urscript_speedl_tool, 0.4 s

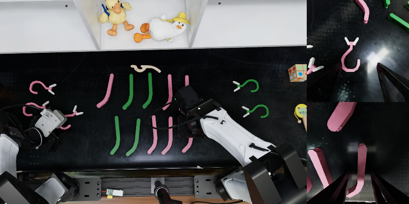R 138 874 119, 0 100 -2, 100 0 0, 41. L -288 847 126, 47 78 41, 69 -4 -72, 68. Camera 891, 1 97 24, 100 -1 0

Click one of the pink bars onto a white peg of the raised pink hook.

speedl(in_tool([0.000, 0.000, 0.000, 0.00, 0.00, 0.00]), a=5) # right
rq_move(143) # right
speedl(in_tool([0.000, 0.002, 0.001, 0.00, 0.02, -0.02]), a=5) # left
rq_move(68) # left
